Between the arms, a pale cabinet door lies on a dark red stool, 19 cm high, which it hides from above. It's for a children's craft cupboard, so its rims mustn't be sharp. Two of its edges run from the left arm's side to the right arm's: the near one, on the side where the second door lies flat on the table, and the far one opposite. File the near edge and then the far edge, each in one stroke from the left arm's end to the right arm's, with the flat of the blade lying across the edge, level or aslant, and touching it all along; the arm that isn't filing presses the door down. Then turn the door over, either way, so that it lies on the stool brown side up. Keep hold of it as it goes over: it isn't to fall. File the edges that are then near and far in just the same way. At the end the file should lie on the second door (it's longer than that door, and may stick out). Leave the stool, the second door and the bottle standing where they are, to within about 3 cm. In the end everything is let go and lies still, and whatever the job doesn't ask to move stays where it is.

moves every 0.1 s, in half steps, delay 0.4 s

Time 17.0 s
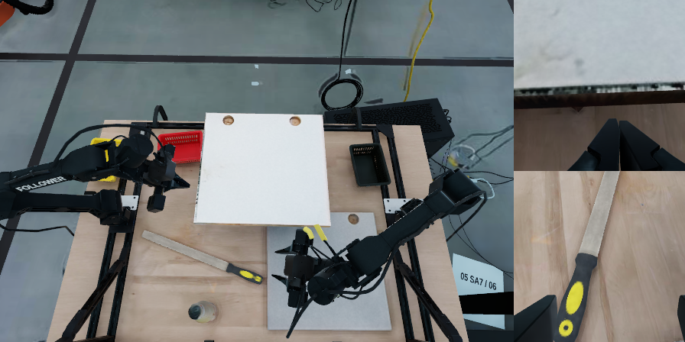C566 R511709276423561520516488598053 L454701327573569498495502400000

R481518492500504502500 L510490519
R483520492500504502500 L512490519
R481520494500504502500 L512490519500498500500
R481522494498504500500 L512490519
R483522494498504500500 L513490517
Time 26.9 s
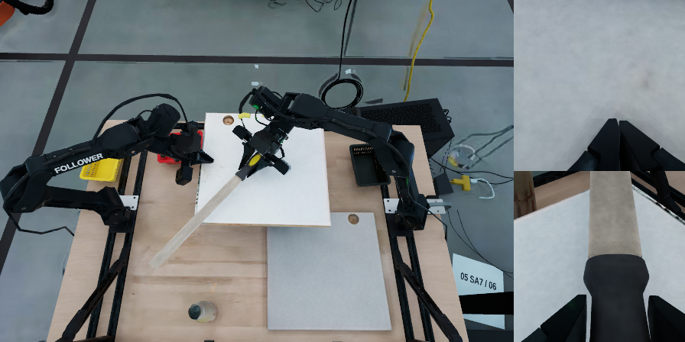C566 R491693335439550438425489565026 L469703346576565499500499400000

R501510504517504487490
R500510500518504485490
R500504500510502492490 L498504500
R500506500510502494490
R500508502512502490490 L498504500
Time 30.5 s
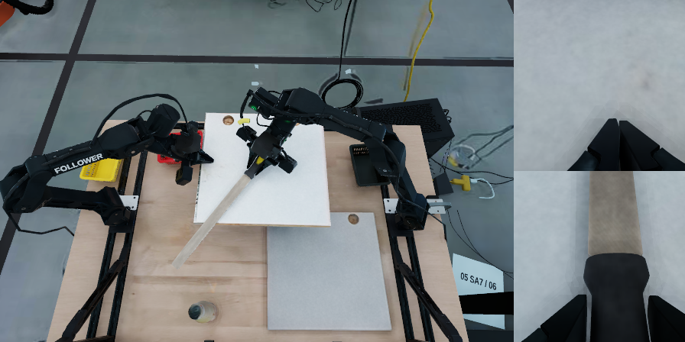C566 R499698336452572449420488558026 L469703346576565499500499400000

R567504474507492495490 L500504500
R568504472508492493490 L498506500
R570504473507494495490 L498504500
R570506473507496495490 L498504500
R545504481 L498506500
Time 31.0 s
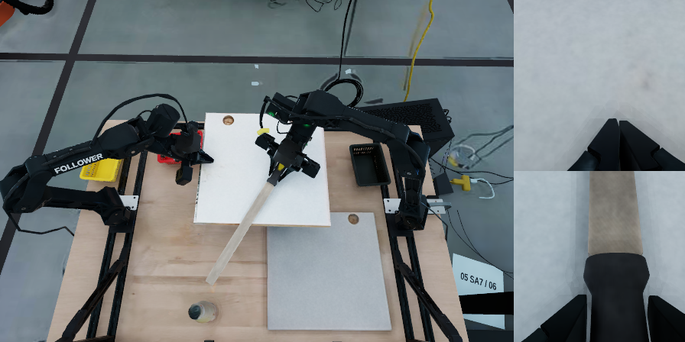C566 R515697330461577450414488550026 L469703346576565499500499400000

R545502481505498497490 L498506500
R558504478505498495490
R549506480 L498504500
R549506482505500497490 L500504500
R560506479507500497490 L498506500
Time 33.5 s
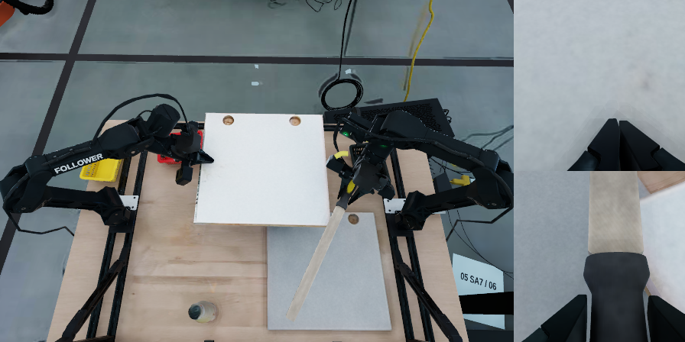C566 R557696315459569440412488546026 L469703346576565499500500400000

R501480486506528501490 L498506500
R503486484503530503490 L498504500
R505486485503532505490 L498506500
R507486485501534506490 L498506500
R510484490498536508490 L500504500
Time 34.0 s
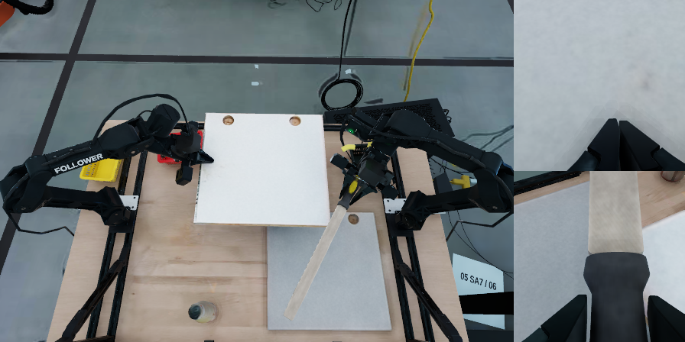C566 R558692313449561439418486555026 L469703346576565499500500400000

R512482494498538508490
R515482499496538509490 L498506500
R516482503498536510490 L498506500
R514484511495536511490 L498504500
R513484515493536511490 L498506500
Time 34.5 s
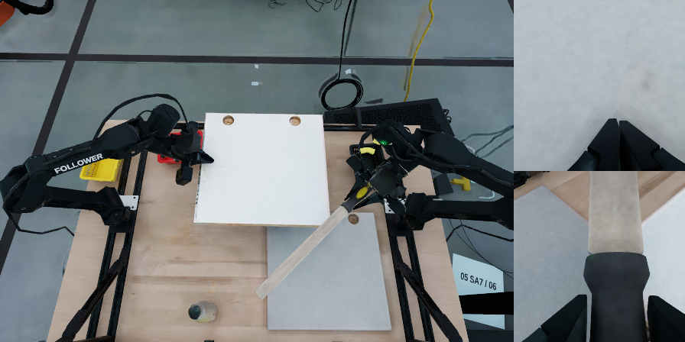C566 R560688310430559460440481577026 L469703346576565499500500400000

R509486523492536510490 L498506500
R506486526492536508490 L498506500
R499486531490536508490
R496484534488536506490 L498506500
R490484537488534506490 L498506500
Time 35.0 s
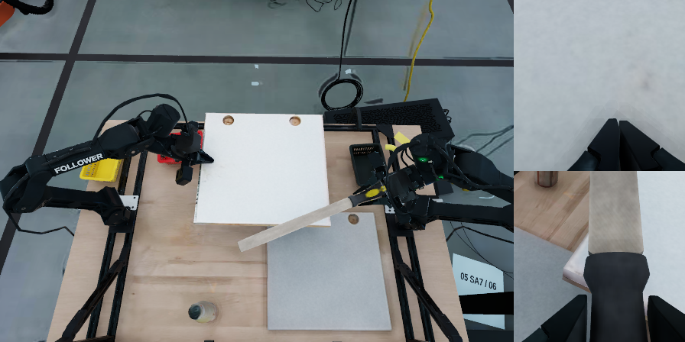C566 R563684313416551483469480593026 L469703346576565499500500400000

R485486538487534505490 L498506500
R476488542487536503490 L498504500
R472488543487536501490 L498506500
R466490544487536501490 L498504500
R462492543488536499490 L498506500
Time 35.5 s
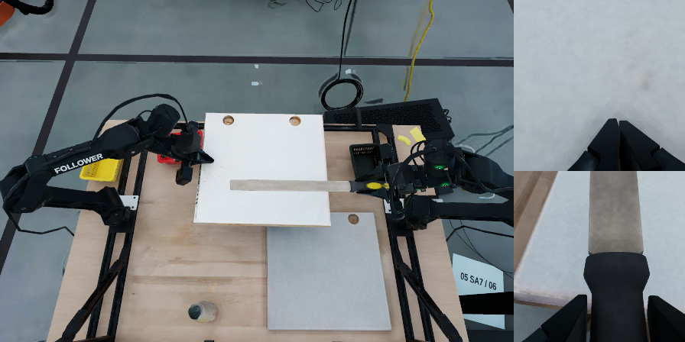C566 R562681322411545505500487599026 L469703346576565499500500400000

R454494541488536499490 L498504500
R448496542488536499490 L500504500
R440500538490536498490 L500504500
R436498537492536498490 L498504500
R460500522496522499490 L498506500
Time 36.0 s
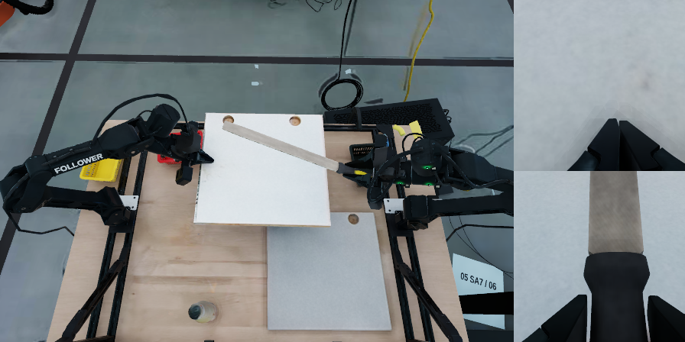C566 R553680332417549528530497595026 L469703346576565499500500400000

R457502517498520502490 L498504500
R443502518498524502490 L498506500
R445502518498524502490 L498506500
R446502514498522502490 L498504500
R434504510498522502490 L500504500
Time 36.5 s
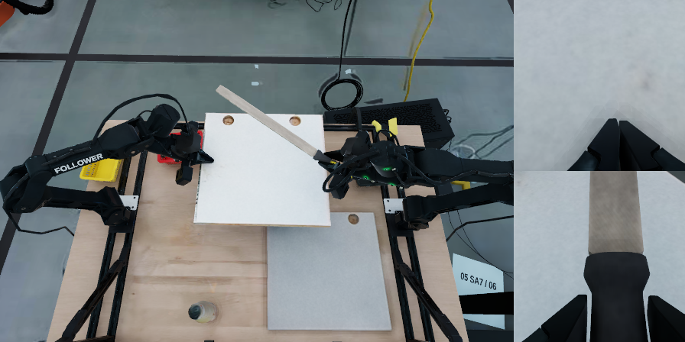C566 R541680339427552545552500585026 L469703346576565499500500400000

R430504509498524502490
R431504505499522504490 L498504500
R428508500501518504490 L498504500
R431508499499516504490 L498506500
R431512497499516504490 L498506500
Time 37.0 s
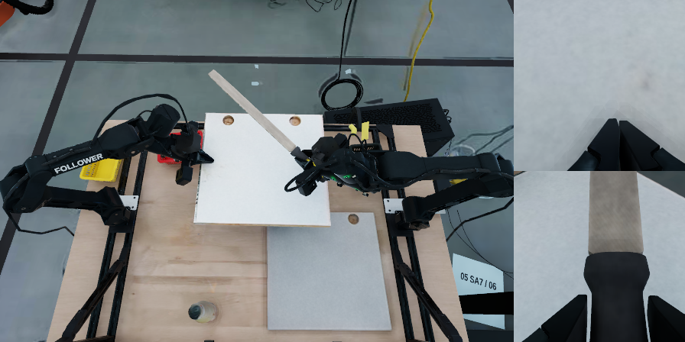C566 R525682342437552558569503572026 L469703346576565499500500400000

R431516495501516504490 L498504500
R434516493501514504490 L498506500
R444520492501510504490 L498506500
R457522492501508504490 L498506500
R466522495502508502490 L500504500
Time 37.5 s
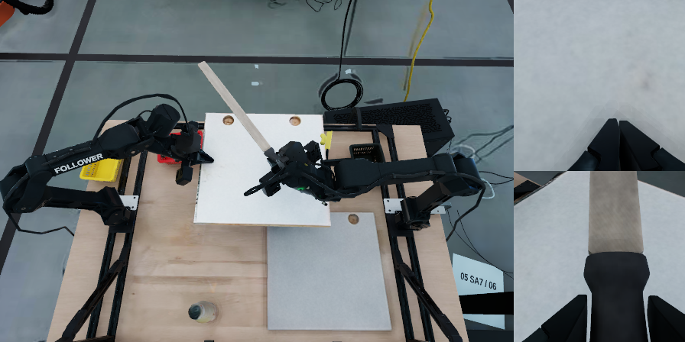C566 R507685342445550568579504561026 L469703346576565499500500400000

R473516494502506502490
R480512496 L498506500
R488508497500502502490 L498506500
R494506499489500493490 L498506500
R498508500478498487490 L498506500
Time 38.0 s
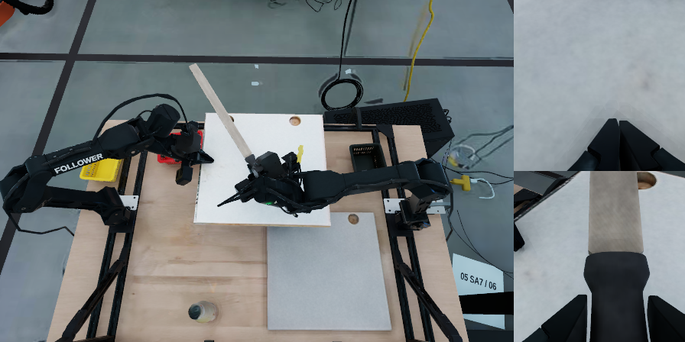C566 R496691340449547572583505555026 L469703346576565499500499400000

R502512498471496481490 L498506500
R500512498471496481490 L498506500
R500510498473496482490 L498504500
R500510498473498484490 L498506500
R502508498484498490490 L498504500
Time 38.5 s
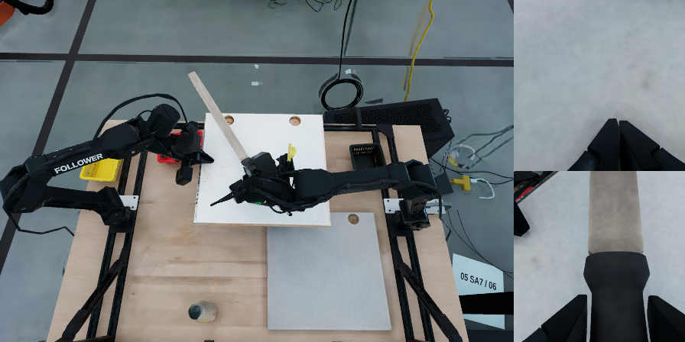C566 R495694339453560565584506555026 L469703346576565499500499400000

R500506498488498491490 L498506500
R500506498486498491490 L498506500
R501504496486498491490
R500506500489500493490 L498504500
R500504500495500497490 L498504500
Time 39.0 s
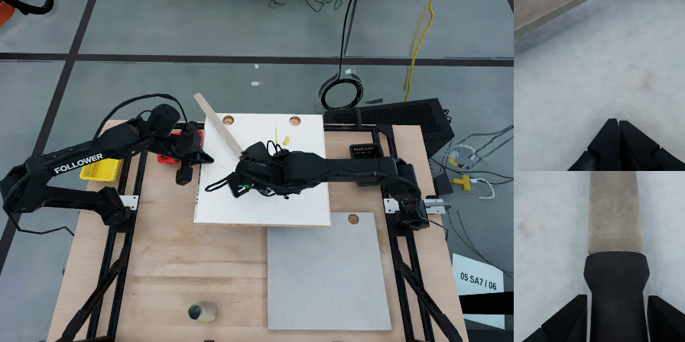C566 R495696339460576552584506554026 L469703346576565499500499400000

L498506500
L500504500
L500504500
L498504500
L498504500
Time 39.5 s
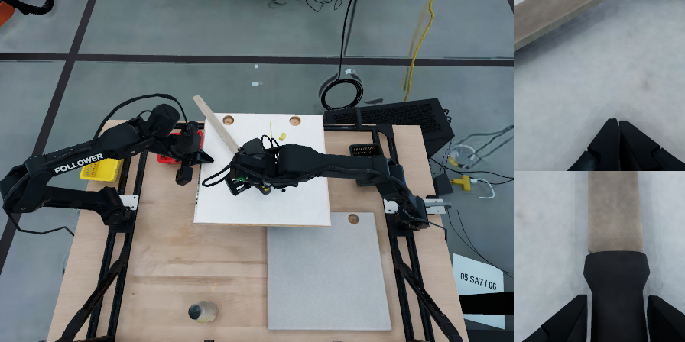C566 R495697339464582546584506554026 L469703346576565499500499400000

L498506500
hold
L498506500
R504500501 L498506500
R507500504498500498490 L498504500
R516502510497502497490 L498504500
R520498511497504497490 L500504500
R528502514497504497490
R529502515497504497490 L498504500
R533504518497504497490 L498504500
R533502518497504497490 L498506500
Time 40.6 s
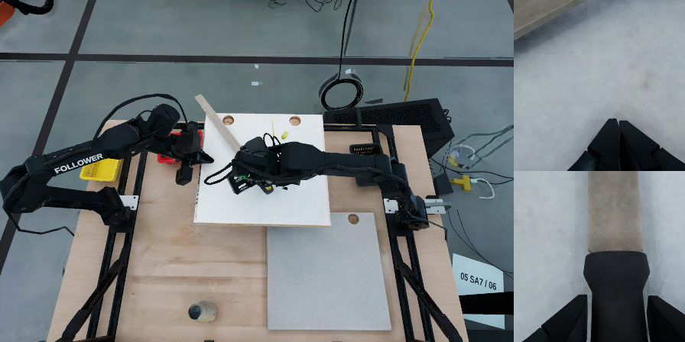C566 R498697341466583545585506553026 L469703346576565499500500400000

R535500518496504499490 L500506500
R535500516496504499490 L498504500
R535504518497504497490 L498506500
R535502518497504497490 L498506500
R535502518497504497490 L500504500
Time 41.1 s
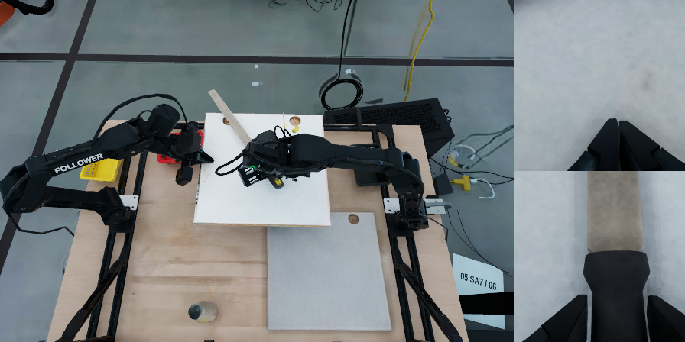C566 R506697345469585543587506550025 L469703346576565499500500400000

R535502516498504498490 L498504500
R537502517498504500490 L498506500
R539504517496504499490 L498506500
R537502518496504499490 L498504500
R537502518497504497490 L498506500
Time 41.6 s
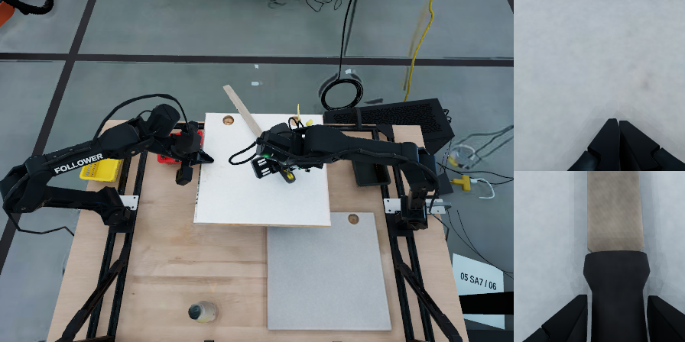C566 R515697349473587542589506546025 L469703346576565499500500400000

R539502517497504497490 L500504500
R539502517497504497490
R541502517 L498506500
R541504517497504497490 L498504500
R541504517497504497490 L498506500
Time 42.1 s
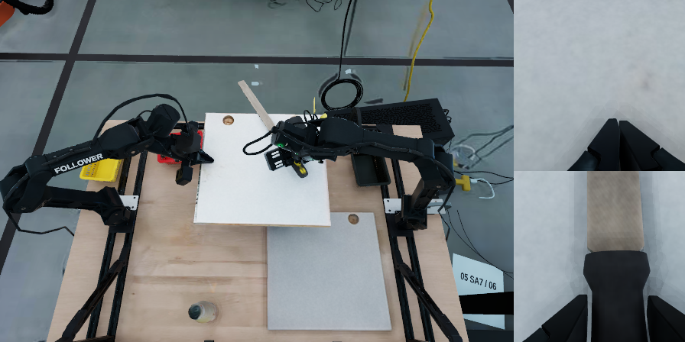C566 R525697354475588540590506543025 L469703346576565499500500400000

R540502515496504499490 L498504500
R542504515496502499490 L498504500
R542504515497502497490 L498504500
R543504518497502497490 L500504500
R541502517496502499490 L500506500
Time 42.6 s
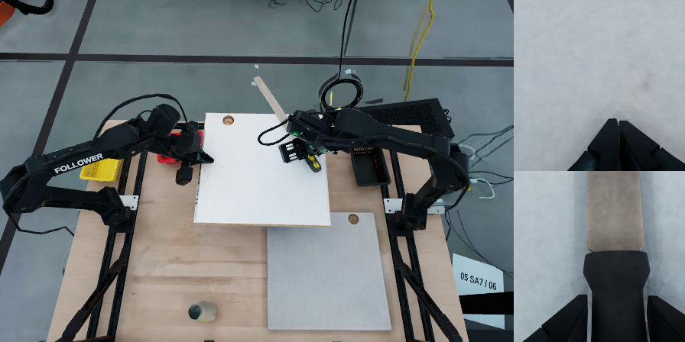C566 R535698358478590538592506539025 L469703346576565499500500400000

R545504518495504497490 L498504502
R544504516495504497490 L498506500
R542502515 L498506500
R536504512497502497490 L500504500
R528504510 L498506500
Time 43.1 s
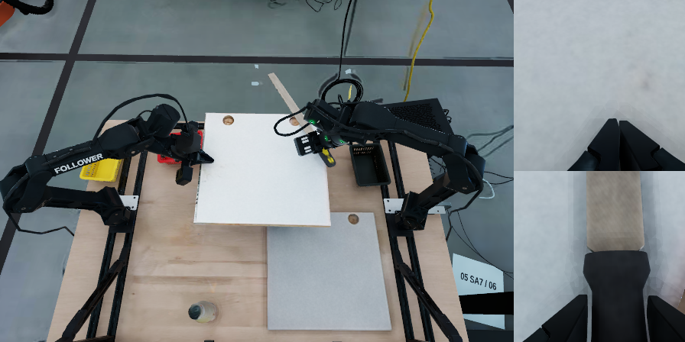C566 R546698362480592535593506537025 L469703346576565499500500400000

R523502507 L498504500
R519502506498500500490 L498506500
R515502505 L498506500
R513502505 L498506500
R512502503498502500490 L498504500
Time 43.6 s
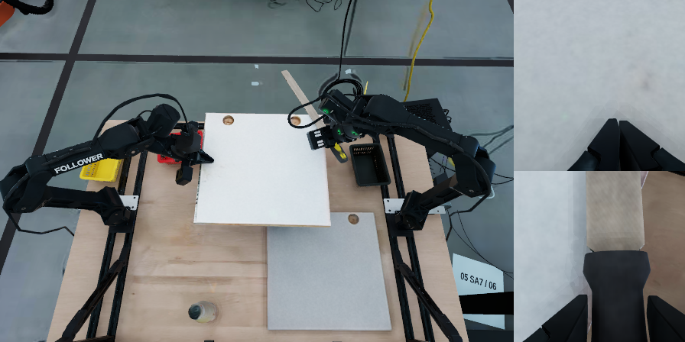C566 R554699365482593533594505535025 L469703346576565499500499400000

R506500501 L498506500
R506502501 L498506500
R509502504 L500504500
R511502505 L498506500
R506502501 L498506500
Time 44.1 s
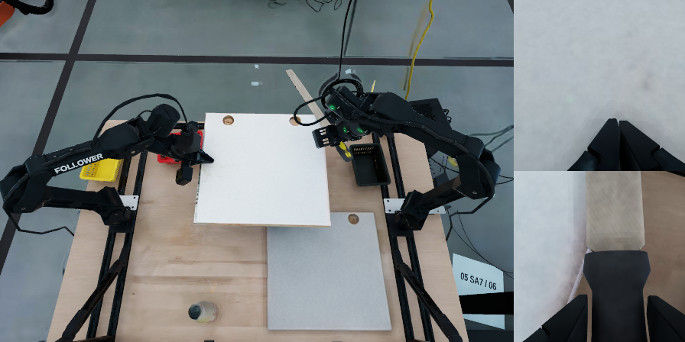C566 R557699366483593532594506534025 L469703346576565499500500400000

L498506500
L498504500
L498506500
hold
L498506500
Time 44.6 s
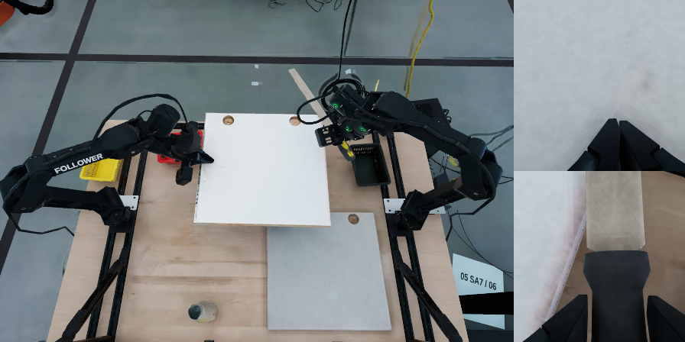C566 R559699367483593532594506534025 L469703346576565499500500400000

L498504500
L498506500
R498498500502500500490 L498504500
R500496502506500501490 L498506500
R500496502516502503490 L498506500
R500492502523502507490
R499490504530504511490
R499488504532504513490 L498506500
R499488504534504512490 L500504500
R500486502534504514490 L500504500
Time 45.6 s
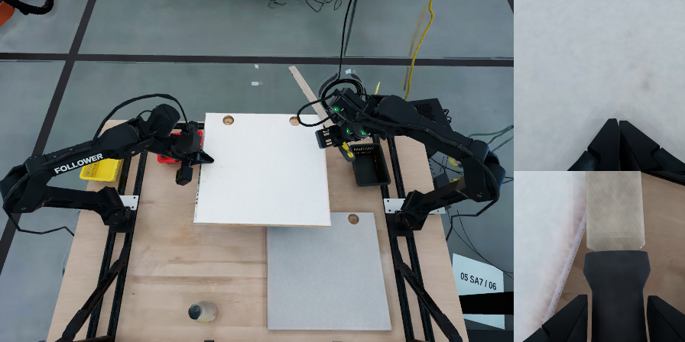C566 R559699367481590540594505534025 L469703346576565499500500400000

R500486502534504514490 L498506502
R500488502534504514490 L498504500
R499488504534504512490 L498506500
R501486504534504512490 L498506500
R501474486524490513490 L498506500
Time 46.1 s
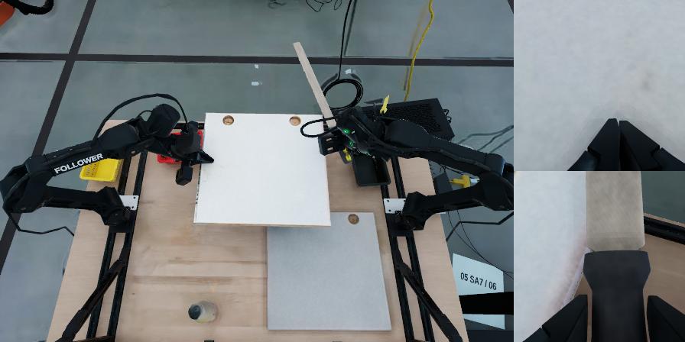C566 R559696367473572564594505534025 L469703346576565499500500400000

R501464467512474511490 L498506500
R503466458506466510490 L498506500
R502470453508464512490 L498504500
R504476454510464512490 L498506500
R503480451510464512490 L498506500
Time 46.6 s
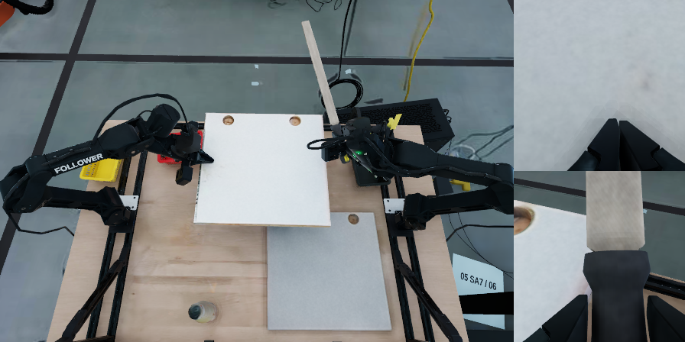C566 R559692364462553575591508541025 L469703346576565499500500400000

R503484451510464510490 L500504500
R503484451512464511490 L498506500
R499488451512462509490
R499492451512462509490 L500504500
R499496451512462509490 L498506500
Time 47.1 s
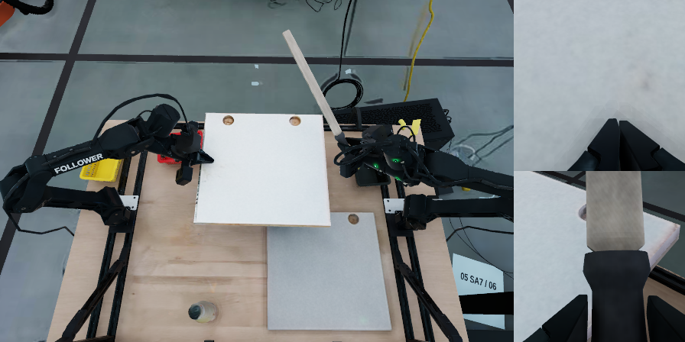C566 R559687353435544562573512568025 L469703346576565499500500400000

R499498451513464507490 L498504500
R497502448513464507490
R498504446511462507490 L498506500
R498508446511462505490 L500504500
R500508447511462505490 L500506500
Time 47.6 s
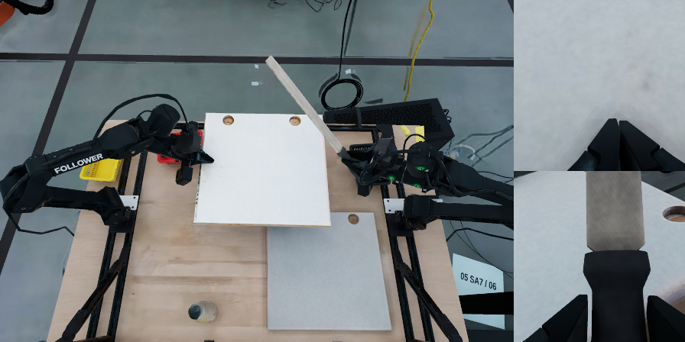C566 R559686341415534541546509588025 L469703346576565499500500400000

R500514447511462505490 L498504500
R500514447511462505490 L498504500
R500516445511460505490 L498504500
R502518447511462505490 L500506502
R504522448509462504490 L498504500
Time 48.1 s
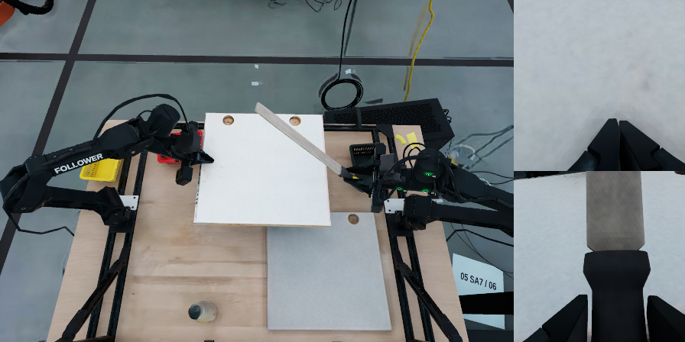C566 R558689328405528514515503599025 L469703346576565499500500400000

R504524448510462502490
R505526450510462502490 L498506500
R507530450509460504490 L500504500
R506536454509460504490
R508538457508460502490 L498504500
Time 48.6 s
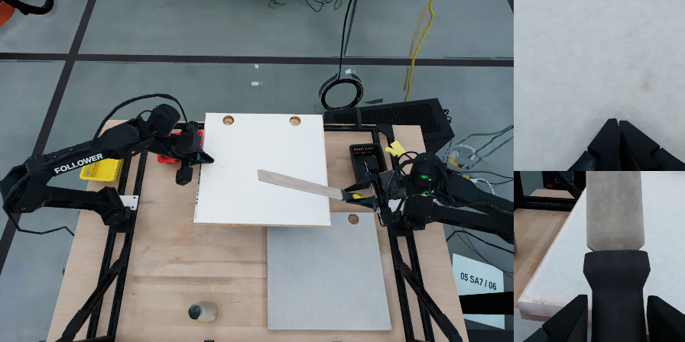C566 R559694315405526483482495598025 L469703346576565499500500400000

R507546461508462502490 L498506500
R506554462506462499490 L498506500
R504564474505466497490 L498504500
R503568484503470495490 L498506500
R502560492503478495490 L498504498
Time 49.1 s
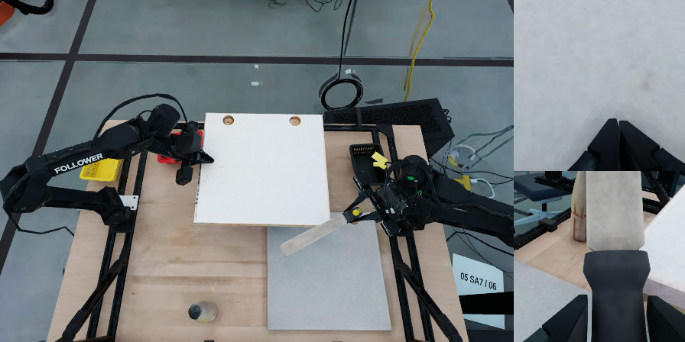C566 R560703303415525454450488586025 L469703346576565499500499400000

R502560498502484492490 L498504500
R501568504498488489490 L498506500
R501560506498492491490 L498504500
R507560506498494491490 L498504500
R510564508498496489490 L500506500
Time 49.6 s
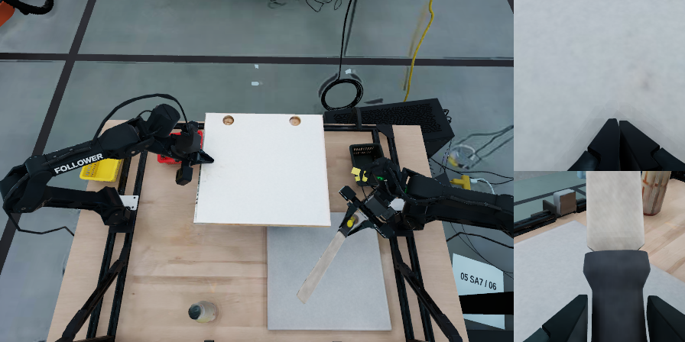C566 R561719299429531437431489572025 L469703346576565499500500400000

R509556506498496489490 L500504500
R507546504497496493490 L498504500
R508540502497498495490 L498506502
R510538500497498495490 L498504500
R508524500
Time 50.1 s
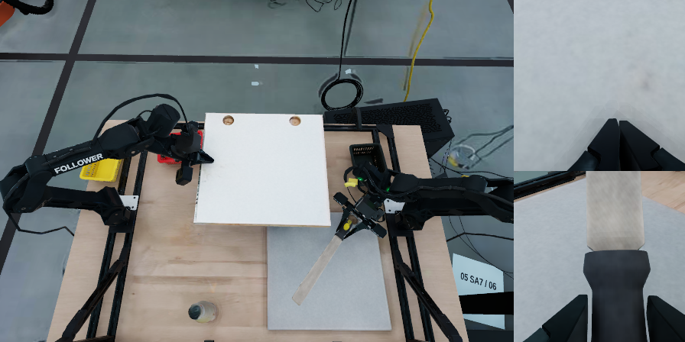C566 R563735301436536432427497568025 L469703346576565499500500400000

R504516501511500488490 L498504500
R500514500521502478490 L500506500
R498514500526502475490
R500512500528500476490 L498504500
R500512502528500476490 L498504500
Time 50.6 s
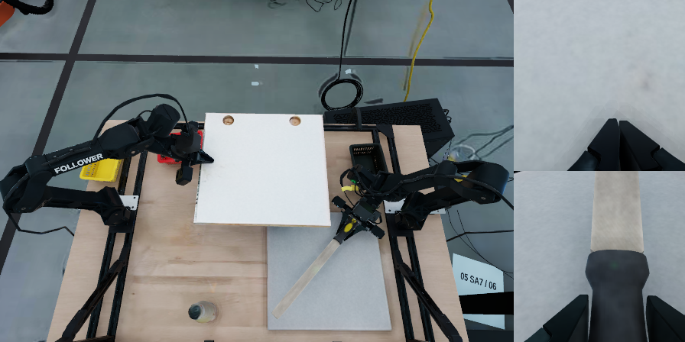C566 R565742301439540432425499566024 L469703346576565499500500400000

R500512502528500476490 L498506500
R500512502526500477490 L498504500
R498510502525500479490 L500504500
R500508502518502485490 L498506500
R500508502516502485490 L498504500
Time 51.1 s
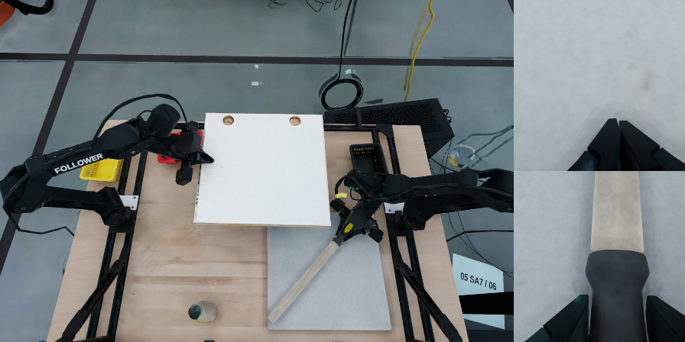C566 R565746301452568445425501567024 L469703346576565499500500400000

R500506502516500485490 L498504500
R500506502515500487490 L498506498
R502506502512500490490 L500506500
R502506500508500493490 L498506500
R502504502 L498506500
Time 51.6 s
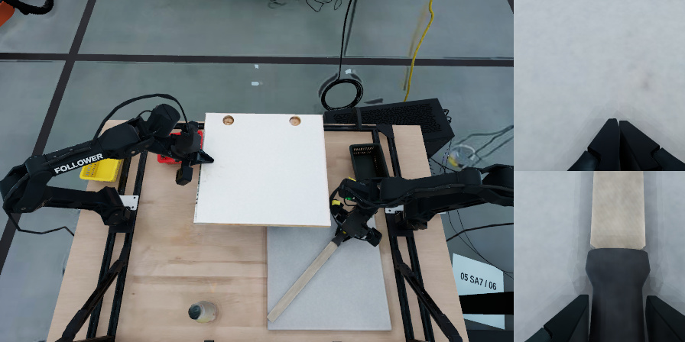C566 R565748301463583457425501566024 L469703346576565499500500400000

R502504502 L498504500
R502504502 L498506500
R504504501 L498506500
R503504503 L498506500
R503504503 L498506500
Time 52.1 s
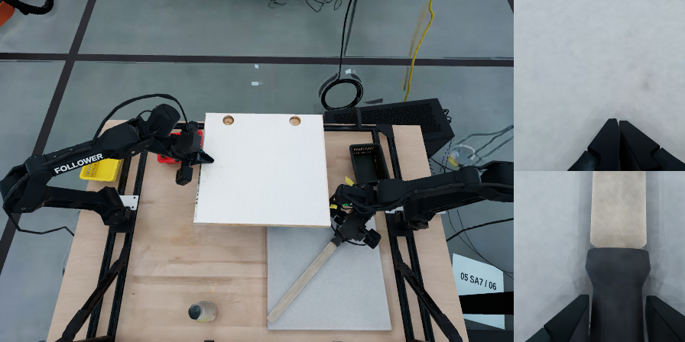C566 R565748301466586461425500566024 L469703346576565499500500400000

R503504503 L500506500
R502504500
R502504502 L498506500
R504500501500502498529 L498504500
R503498503500502498529 L498504500
R502496502500500500524 L498506500
R498492500500500502506 L498504500
R501472506 L500504500
R506452512 L498506500
R501438525505500513500 L498504500
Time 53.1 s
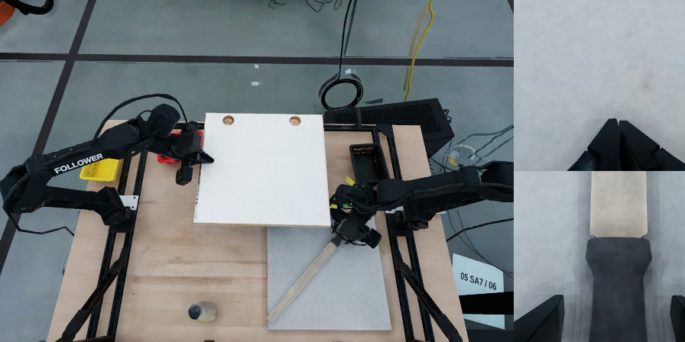C566 R566748302467587462425501567051 L469703346576565499500500400000

R496434534508498526500 L498506500
R489448539513498534500 L500506500
R488464536515498534500 L498506500
R488474536517498535500 L498506500
R485476538517498535500 L498506500
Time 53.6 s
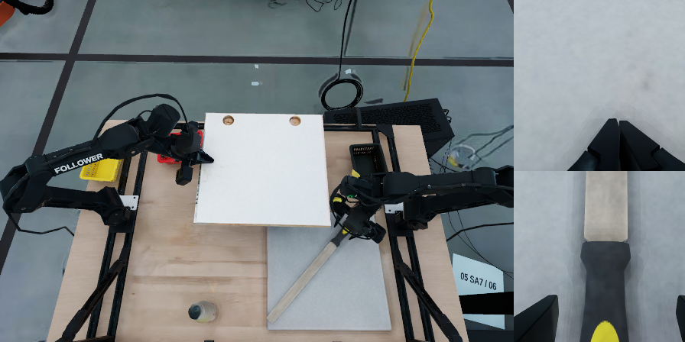C566 R565737306460584465426492566052 L469703346576565499500500400000

R488478536519498533500 L500504502
R490478535522500531500 L498506500
R490478537522502531500 L498506500
R490478537522502531500 L498506500
R492476537522500531500 L498506500
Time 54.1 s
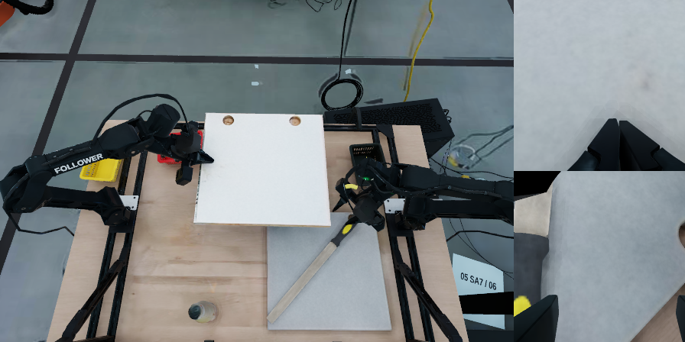C566 R562729315437573474431462562052 L469703346576565499500500400000

R492474537522500531500 L498506500
R492470537522502531500 L498506500
R494470536524502530500 L498506500
R496470536524500530500 L498506500
R496468534524500530500 L498506500
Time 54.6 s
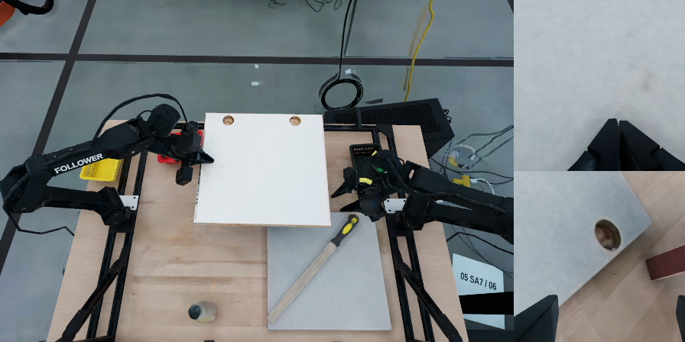C566 R560723324418556487446434552052 L469703346576565499500499400000

R496466534524500530500 L498504500
R496466534524500528500 L498504500
R497468532527500526500 L498506500
R495468532529500525500 L500504500
R494470527528500523500 L498506500
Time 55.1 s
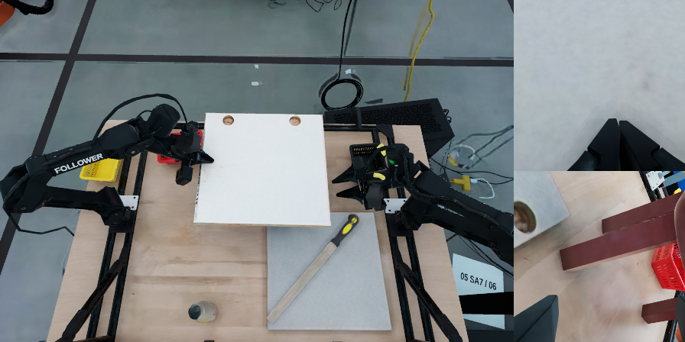C566 R558716333406534497467413538052 L469703346576565499500499400000

R492472525528500523500 L498504500
R487476520524500520500 L500504500
R486478517523502517500 L498506500
R486486509516500512500 L498504500
R490492506510502508500 L498504502
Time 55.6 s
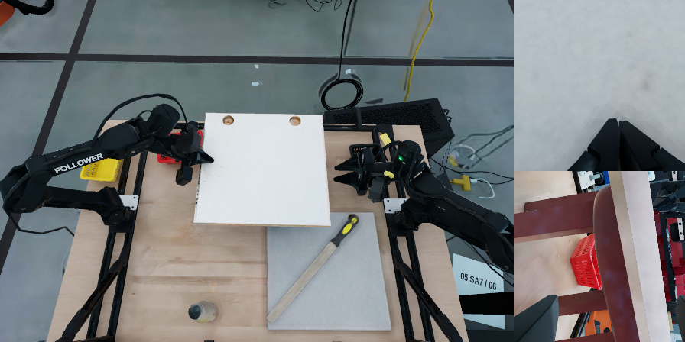C566 R557707340401512502488402514052 L469703346576565499500499400000

R491496504505500505500 L498506500
R493496505505502505500 L500504500
R495496503 L498506500
L498506500
L498506500
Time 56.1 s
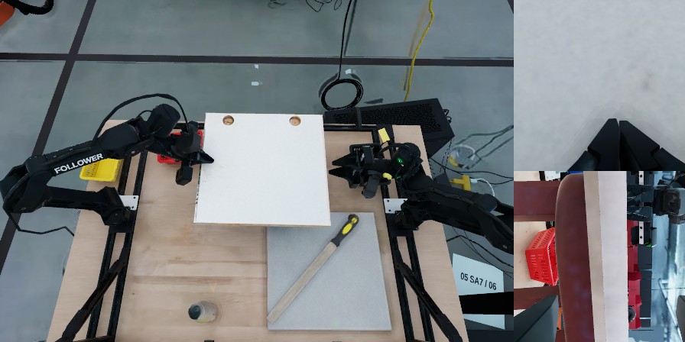C566 R554705342400502503498400502052 L469703346576565499500499400000

L498504500
L498504500
hold
L500506500
L498506500
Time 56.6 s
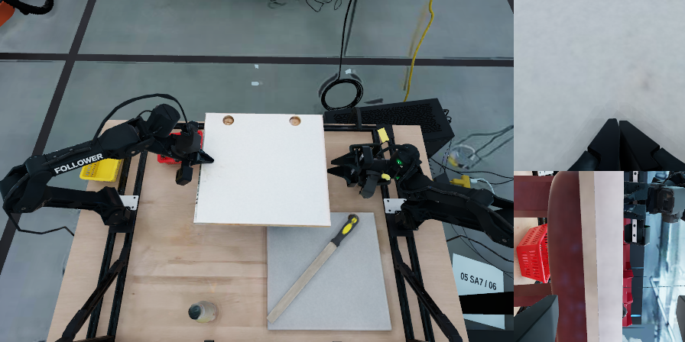C566 R553704343400500504500400500052 L469703346576565499500499400000

L498504500
L498504500
hold
L498492500500502500500
L498482500
L500482502
L492480500514508493500
L485478501524514485500
L482484500531518482540
L482490500531518480540
L484496500533518481540
L484496500533518481523
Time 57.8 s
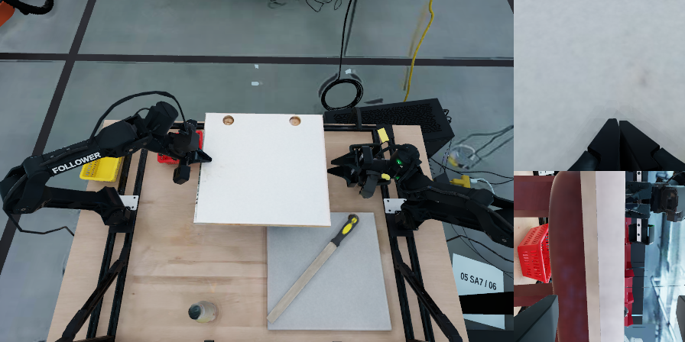C566 R553704343400501504500400501052 L467700346577564500494506400000

L485496501535516481510
L485498501535514481500
L488496499535512481500
L488498499533512481500
L492500500535512481500
